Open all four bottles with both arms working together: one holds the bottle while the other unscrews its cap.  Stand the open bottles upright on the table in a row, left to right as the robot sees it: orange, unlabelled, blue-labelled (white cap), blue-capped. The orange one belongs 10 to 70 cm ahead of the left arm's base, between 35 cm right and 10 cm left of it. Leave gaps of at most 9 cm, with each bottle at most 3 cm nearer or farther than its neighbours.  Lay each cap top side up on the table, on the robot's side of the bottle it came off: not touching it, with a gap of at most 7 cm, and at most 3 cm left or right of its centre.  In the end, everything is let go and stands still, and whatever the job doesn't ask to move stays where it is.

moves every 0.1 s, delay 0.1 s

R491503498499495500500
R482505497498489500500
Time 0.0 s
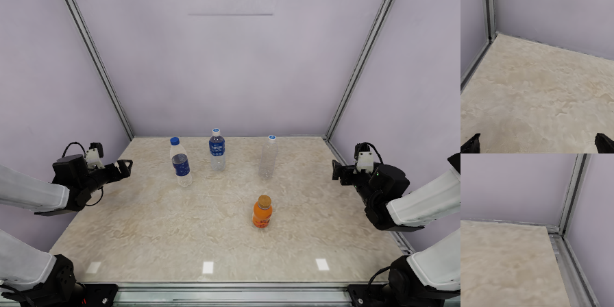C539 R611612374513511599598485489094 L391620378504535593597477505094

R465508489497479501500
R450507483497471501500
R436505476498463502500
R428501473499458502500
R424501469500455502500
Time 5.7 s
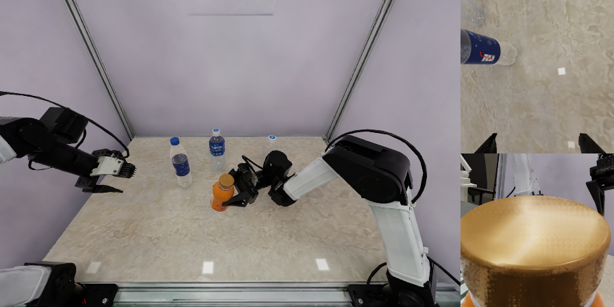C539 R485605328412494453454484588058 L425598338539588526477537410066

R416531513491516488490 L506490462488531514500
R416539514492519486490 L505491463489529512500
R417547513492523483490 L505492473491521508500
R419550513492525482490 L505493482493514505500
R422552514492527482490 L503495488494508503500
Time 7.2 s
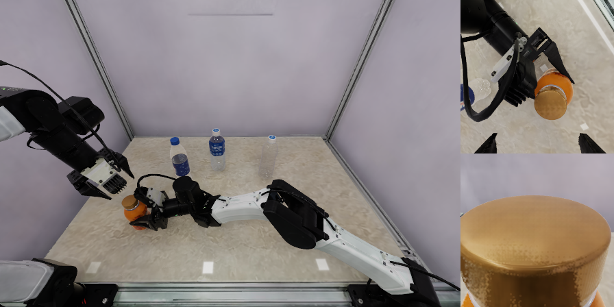C539 R425625326401510487487499599058 L428594328531595504443522421066

R499509507498504498490
R499509506498503499490
R500508505499503499490
R500506503
R500502502
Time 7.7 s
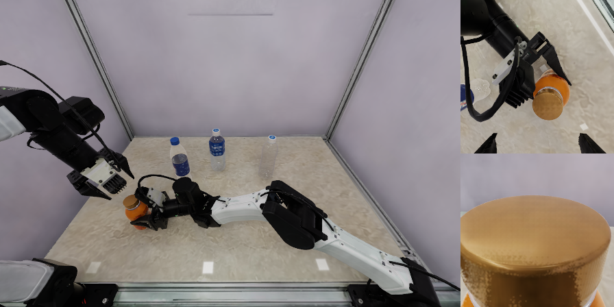C539 R425627328401512491491501600058 L428594328531595504443522421066

hold
hold
hold
L503512500495502501500
L505523500491504502500
L504534499486505504500
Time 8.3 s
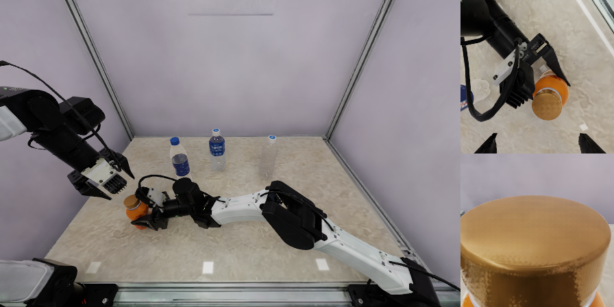C539 R425627328401512491491501600058 L428596329530595501442519421066

L503541497483505505500
L501541495484504504500
L500538495485503504500
L500527496490502503500
L500518499493501502500
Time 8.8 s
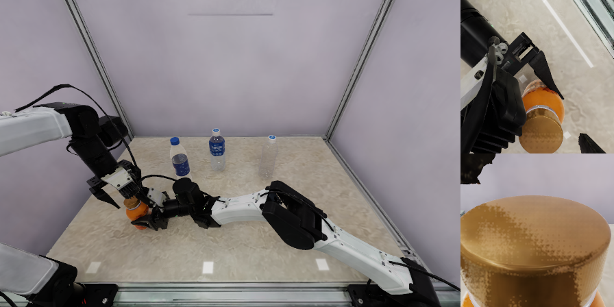C539 R425627328401512491491501600058 L429609329526595480439500421066

L500510498497501501493
L500506497498501501493
L500504496499501501483
L500504496499501501487
L500504495499501501492
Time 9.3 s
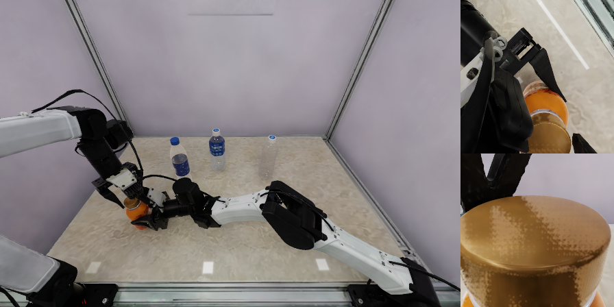C539 R425627328401512491491501600058 L429610329525595479439499421048

L500504496
L500504496
L500503497
L499501497
hold
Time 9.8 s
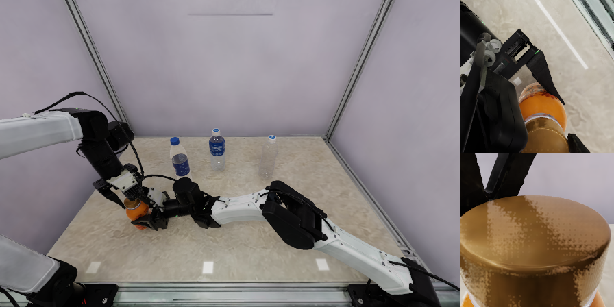C539 R425627328401512491491501600058 L430612329525594478438498421048

hold
hold
hold
L499499499500500500483
L499499499500500500483
L500499500500500500489
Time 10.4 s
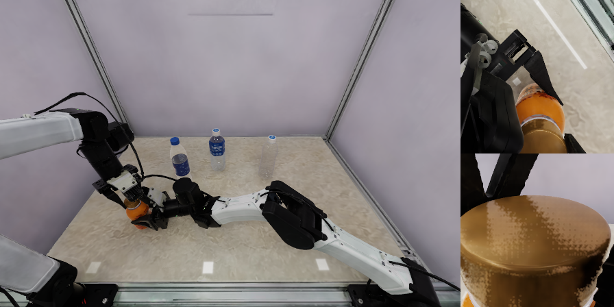C539 R425627328401512492492501600058 L429612328524594478438497421039

L500499500500500499492
L500499500500500499493
L500499500500500500493
L501499501501484500486
L501499501501467500490
L501499501501445500490
L502499504501429499490
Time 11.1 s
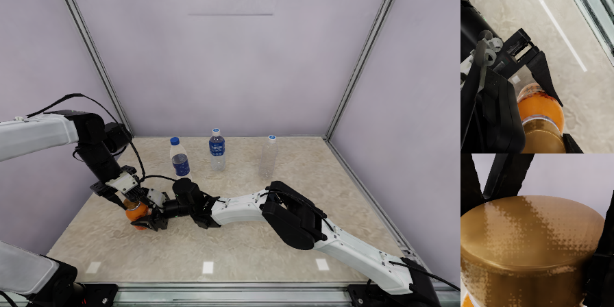C539 R424627326401512489489500599058 L429612326527595484453498412039

R501500506 L502499509500425499490
R502500507498502499490 L503500513500427498490
R502501508497502499490 L503501515499447498490
R502502508498502498490 L502502514499465499490
R502502507 L502502512499481500514
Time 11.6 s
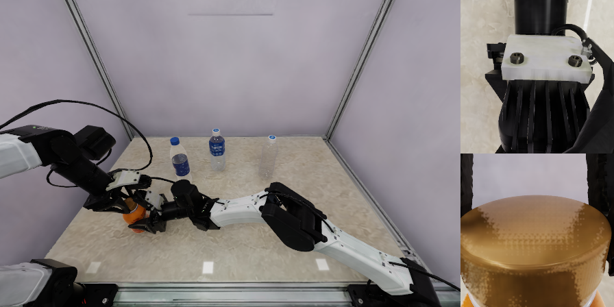C539 R424626325401511488488501599058 L429611326531595506521499402039

R502502506 L501502510500489500509
R501502504 L501502508500493501507
L500502508501495501500
R500500498 L500502505500497501500
R500499497 L499503504
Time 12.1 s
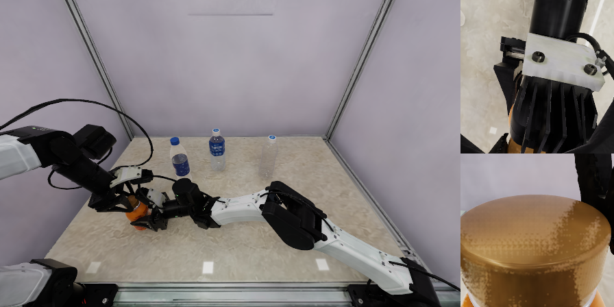C539 R425628327401512491491502600058 L429611328531595509531498405048

R499498497 L499502503
R499497497 L499502502500517501500
R499497497 L499500501500533501500
R499496497 L500499500500555500500
R499496497 L501493499501570498500
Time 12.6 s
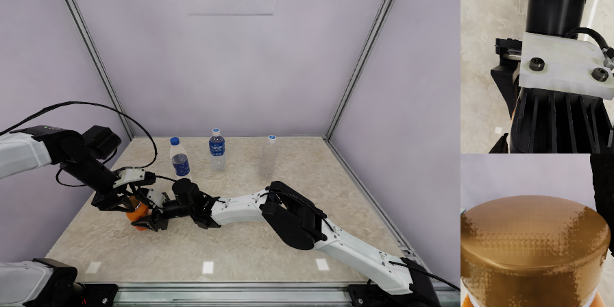C539 R425628328401513491491502600058 L429614329529596500511497401048

R499496497 L501491496500573496500
R499496495 L499491495501571495500
R499496495 L498491494501551495500
R499496496 L498491493501532496500
R499497495 L497491494501518497500
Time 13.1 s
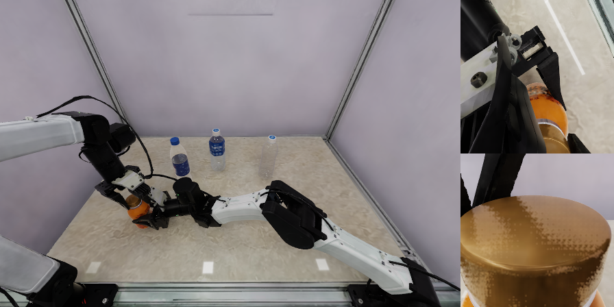C539 R425628329401513492493502600058 L430614330525595480445497416048

R499496496 L497491494500510498500
R499497497 L498491495499506499500
R499497498 L498492495499504499500
R499497498 L498493496
R499497499 L498496496499501500484
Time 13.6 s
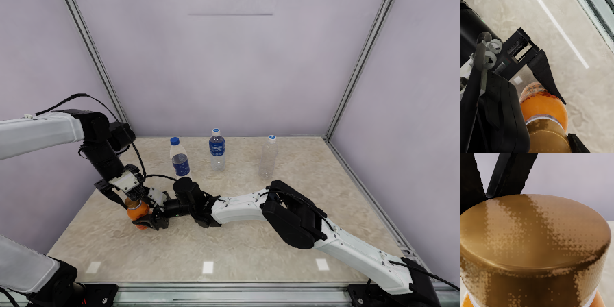C539 R425628328401513491491501600058 L430612329524595479438498421048

R499498499 L499497496499500500484
R500498500 L500498499500500499489
R500498501 L501499501500499499493
R500498501 L501499501501499499493
R500498501 L501499501501499499493
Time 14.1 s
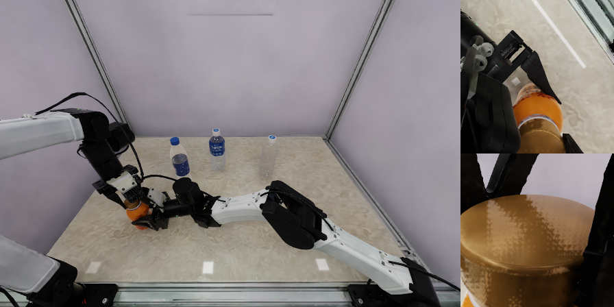C539 R425628328401513490490501600058 L429612328523595477437497422039

L501499501501485499487
L501499502501470499490
L502498502502451499490
L501499502502438499490
R501502501 L501497503503436498490
R501503503 L502495506503438497490
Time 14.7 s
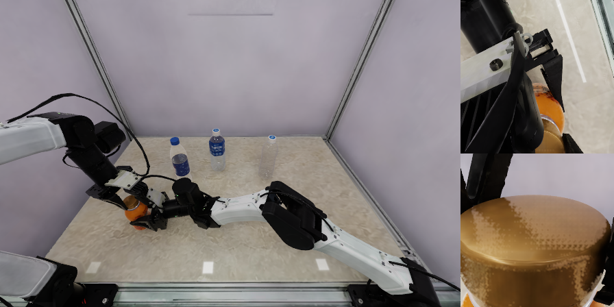C539 R424626327401511490490500599058 L429610327530595494479501402039

R502503505 L503489508505455495490
R502503504 L502486508506471495490
R501502503 L502480509505484498490
L502474508504492499490
L502470508503495500490
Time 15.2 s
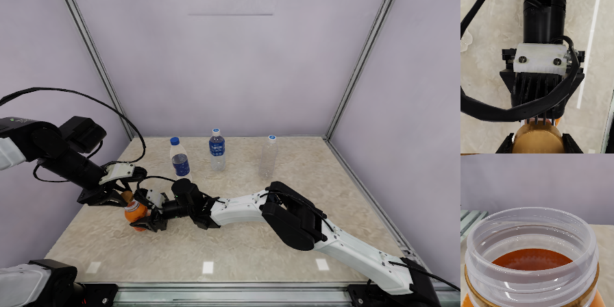C539 R424627326401512490490501599058 L429602327535593512516507402039

L501471505501497501490
L500482501498498502490
L500491500497498502490
L500499500497499502490
L500502502
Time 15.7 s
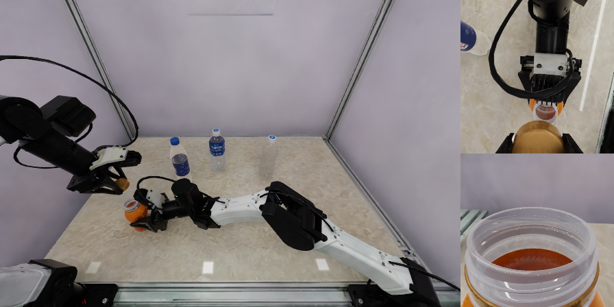C539 R424627326401512489490501599058 L429592328535592514518508402039

L501503503
L501503505
L501502506
L501502506
L501502505
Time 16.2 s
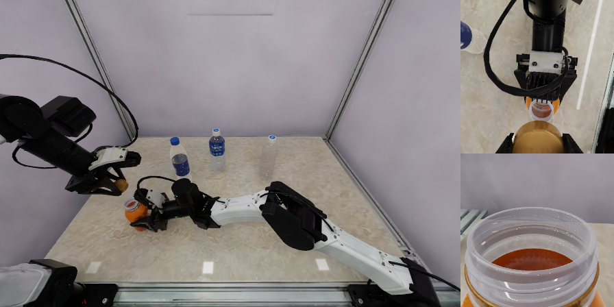C539 R424627327401512490490501599058 L429593327535593513518507402039

L501501505
L501500504
L501499504
L501499504
L501500503
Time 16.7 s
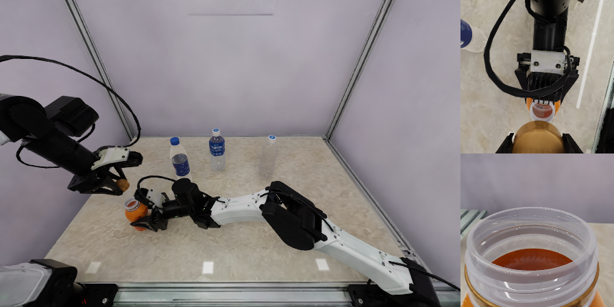C539 R425627327401512490490501599058 L429593328534593513519507402039

L500500502
hold
hold
hold
R492501501500501501490
R483502502
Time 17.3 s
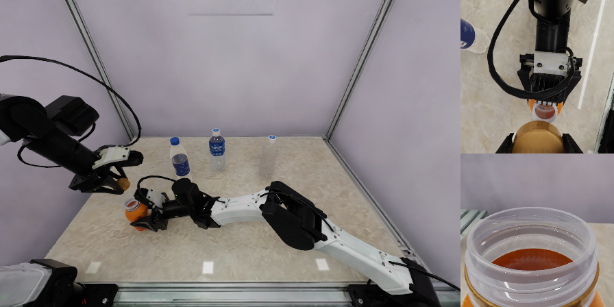C539 R424627327401512490490501599058 L429593329534593514519508402039

R484506502
R491527500498501497490
R499551497496501491490
R500558497495501490490
R500557496496501490490 L502499499
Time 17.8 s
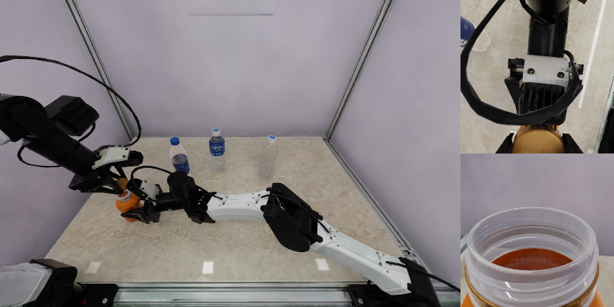C539 R420618329401505491490497599058 L429593329532593514519508402039

R500558496496501490490 L502499498
R501555496496501490490 L503499498
R501551497496501491490 L503499498
R501549497496501491514 L504499498
R501549497496501491506 L503499499
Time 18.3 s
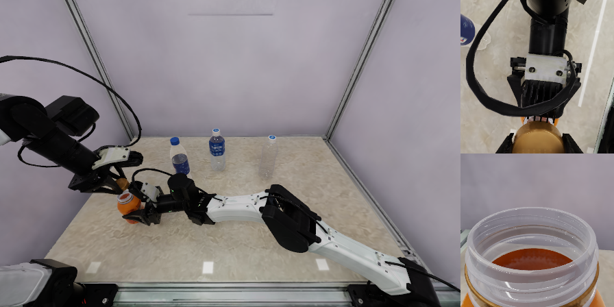C539 R420620329401505491491497600059 L428593329532594514519509402039

R501549496496501491500 L503499499
R501549497496501491495 L503499499
R501548497496501491500 L503499499
R501533497497500493500
R500507497 L497501501
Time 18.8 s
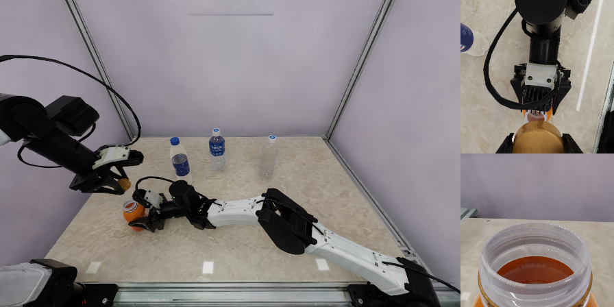C539 R421636329402515492492502600063 L430593328536592513518507402039

R498486498501500503531 L496501501501499503490
R497479498501499505531 L496501501501499503490
R497479498501499505520 L496501501501499503490
R497480498501499504500 L496501501501499503490
R497480498501499504500 L496501501
